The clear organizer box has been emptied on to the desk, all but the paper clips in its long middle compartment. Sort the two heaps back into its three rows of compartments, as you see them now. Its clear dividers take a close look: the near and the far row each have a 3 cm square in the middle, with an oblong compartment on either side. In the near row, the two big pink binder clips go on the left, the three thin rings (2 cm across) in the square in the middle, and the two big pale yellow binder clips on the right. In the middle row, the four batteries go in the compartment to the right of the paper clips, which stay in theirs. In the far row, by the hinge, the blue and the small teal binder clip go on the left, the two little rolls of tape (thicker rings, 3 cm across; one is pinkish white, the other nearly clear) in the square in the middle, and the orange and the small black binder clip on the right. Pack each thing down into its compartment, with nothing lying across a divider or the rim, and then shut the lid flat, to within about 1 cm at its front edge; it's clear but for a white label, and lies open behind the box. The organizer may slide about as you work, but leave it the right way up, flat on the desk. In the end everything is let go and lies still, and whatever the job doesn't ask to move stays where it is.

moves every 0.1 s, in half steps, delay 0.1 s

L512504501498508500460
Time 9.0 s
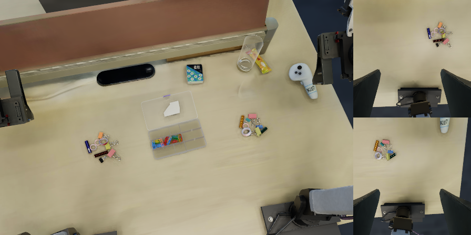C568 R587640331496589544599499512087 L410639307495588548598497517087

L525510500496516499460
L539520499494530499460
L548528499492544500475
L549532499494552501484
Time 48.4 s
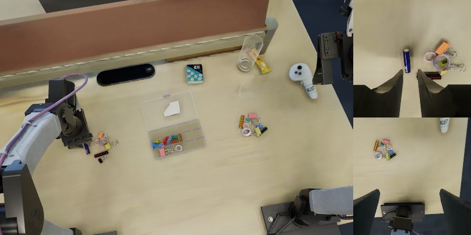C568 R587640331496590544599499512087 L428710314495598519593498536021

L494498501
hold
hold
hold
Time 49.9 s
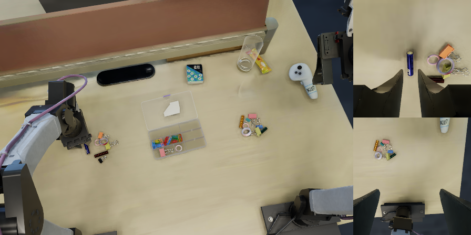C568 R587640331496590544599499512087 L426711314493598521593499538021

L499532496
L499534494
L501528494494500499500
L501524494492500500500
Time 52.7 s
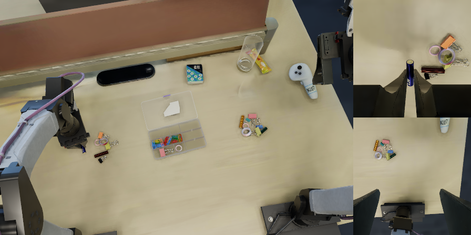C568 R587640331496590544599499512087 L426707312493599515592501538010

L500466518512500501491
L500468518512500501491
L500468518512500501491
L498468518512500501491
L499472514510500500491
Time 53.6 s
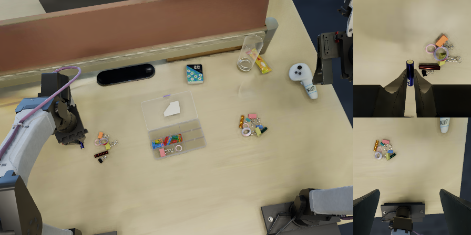C568 R587640331496590544599499512087 L426702314493598520592499539010

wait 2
L514498503500508500491
L526498504502518500491
L552496506502532500491
L574496507502544500491
L588498508504552501491
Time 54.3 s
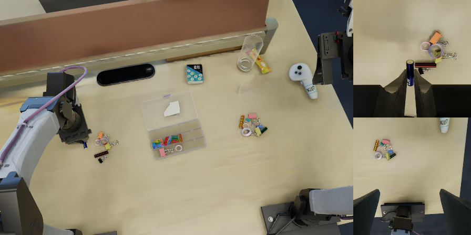C568 R587640331496590544599499512087 L431702314494598521595499531010

L590498509504554499491
L564498509502538499491
L565498511504540499491
L575502512502544499491
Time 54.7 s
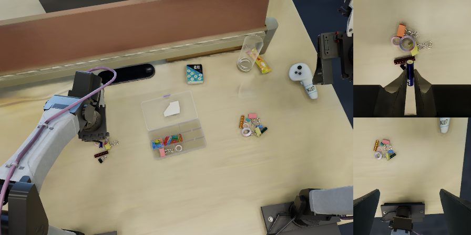C568 R587640331496590544599499512087 L443700315498597523600500508010

L564508507500536498491
L568512510500538498491
L574518507498544500491
L563520504496538499491
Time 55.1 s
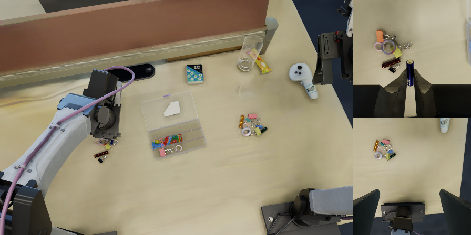C568 R587640331496590544599499512087 L453698317503596526599500490010

L569522504496540499491
L577522506498544500491
L565522505498538500491
L571522502496540499491
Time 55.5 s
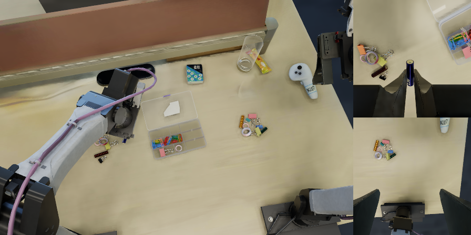C568 R587640331496590544599499512087 L464698318508596526596500471010

L577524504496544499491
L565524503496538499491
L570526498496542499491
L577526504496546499491
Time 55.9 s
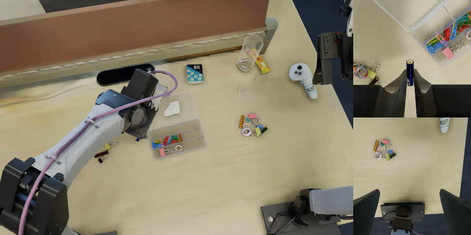C568 R587640331496590544599499512087 L474699319513596525589500454010

L566526501496538499491
L570530498494542499491
L576530499496546499491
L564528499496538499491
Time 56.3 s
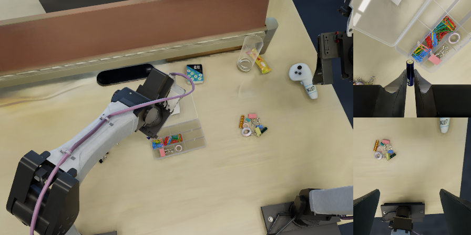C568 R587640331496590544599499512087 L482699320518595524581500441010

L569532494494542501491
L577532496494546501491
L563534494494540501491
L568538489494544501491
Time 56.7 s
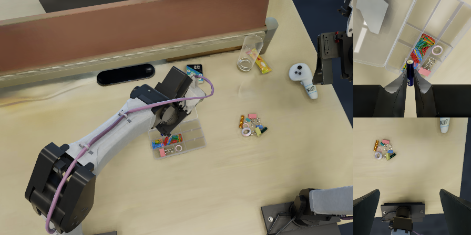C568 R587640331496590544599499512087 L495699322524595521566500425010

L570538492494546501491
L561538492494540501491
L557544487492538500491
L550544489492536500491
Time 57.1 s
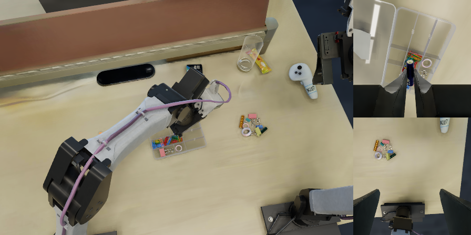C568 R587640331496590544599499512087 L504701322528595517551500414010

L552544490494534501491
L546544486493532503491
L532540485491524502491
L524544487491520502491
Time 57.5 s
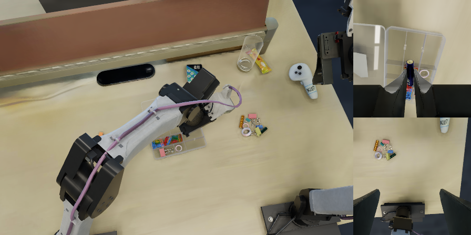C568 R587640331496590544599499512087 L511702323530594514540501408010

L517548488491518502491
L515552487491518502491
L518552486494518501491
L520552486494518501491
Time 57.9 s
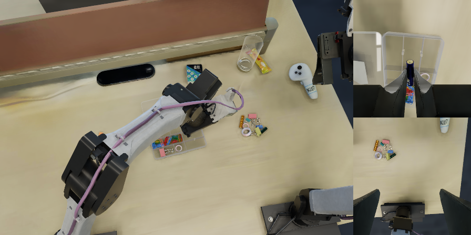C568 R587640331496590544599499512087 L512705323530595511535500406010

L518554484492516500491
L513554480491514502491
L510550482491512502491
L508544481491510502491
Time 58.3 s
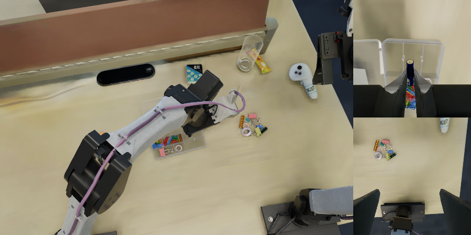C568 R587640331496590544599499512087 L514706323532594511531501405010

L507544481489510502491
L507544481489508502491
L507546481491508504491
L504540482491506504491
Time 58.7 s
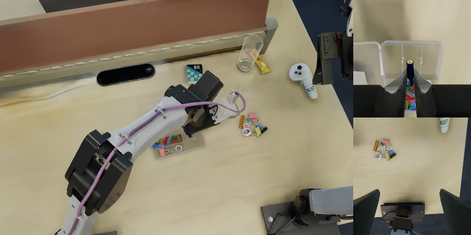C568 R587640331496590544599499512087 L514707323532594510529500404010

L502526484493504503491
L498512491
L497506495
L497504497
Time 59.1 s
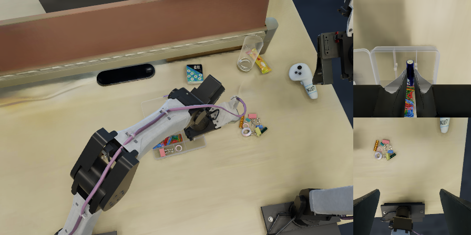C568 R587640331496590544599499512087 L515711321531595506527497404010

hold
hold
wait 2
L500498502500500500514
L498498501500500500510
